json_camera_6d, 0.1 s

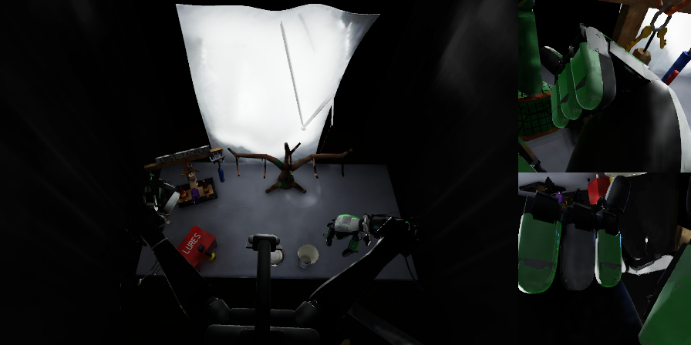R 307 298 1164, -53 85 1, 76 49 -42, 50, tips 37 111 70, 42 35 76, 23 75 5, 37 73 -8, 46 76 -27. L -451 54 1271, -65 -51 56, 76 -48 44, 39, tips 20 -105 83, 22 -40 84, 17 -74 18, 35 -74 8, 51 -73 -3. Camera 1291, 0 -56 -83
{"right": {"position": [0.307, 0.298, 1.164], "rotation": [0.365, 0.218, 0.905, 0.764, 0.486, -0.425], "gripper": 0.050, "thumb": [0.037, 0.111, 0.070], "index": [0.042, 0.035, 0.076], "middle": [0.023, 0.075, 0.005], "ring": [0.037, 0.073, -0.008], "little": [0.046, 0.076, -0.027]}, "left": {"position": [-0.451, 0.054, 1.271], "rotation": [-0.047, -0.709, -0.704, 0.759, -0.484, 0.436], "gripper": 0.039, "thumb": [0.020, -0.105, 0.083], "index": [0.022, -0.040, 0.084], "middle": [0.017, -0.074, 0.018], "ring": [0.035, -0.074, 0.008], "little": [0.051, -0.073, -0.003]}}

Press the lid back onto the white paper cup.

{"right": {"position": [0.307, 0.298, 1.164], "rotation": [0.365, 0.217, 0.905, 0.764, 0.487, -0.424], "gripper": 0.056, "thumb": [0.037, 0.110, 0.070], "index": [0.042, 0.035, 0.076], "middle": [0.023, 0.075, 0.005], "ring": [0.037, 0.073, -0.008], "little": [0.046, 0.076, -0.027]}, "left": {"position": [-0.451, 0.054, 1.272], "rotation": [-0.048, -0.709, -0.704, 0.755, -0.487, 0.439], "gripper": 0.048, "thumb": [0.020, -0.106, 0.083], "index": [0.022, -0.040, 0.084], "middle": [0.017, -0.074, 0.018], "ring": [0.035, -0.074, 0.008], "little": [0.051, -0.073, -0.003]}}
